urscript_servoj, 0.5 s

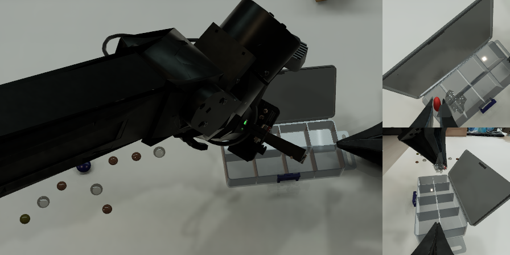R joints -8 126 67 -40 -77 -102, 354 -184 29, 9 97 -22, 100 -9 0, 0. L joints -48 123 95 -35 -7 -11, 364 -63 58, 38 -26 -89, -57 -82 0, 10. Camera 5 0 695, 49 -1 -87, -1 -100 0
servoj([-0.1420, 2.1988, 1.1660, -0.7051, -1.3428, -1.7830]) # right
rq_move(255) # right
servoj([-0.8329, 2.1412, 1.6610, -0.6100, -0.1284, -0.1944]) # left
rq_move(228) # left

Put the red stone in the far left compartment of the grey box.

servoj([-0.1398, 2.2043, 1.1670, -0.7074, -1.2760, -1.7764]) # right
servoj([-0.8317, 2.1356, 1.6068, -0.5649, -0.1285, -0.1930]) # left
rq_move(245) # left
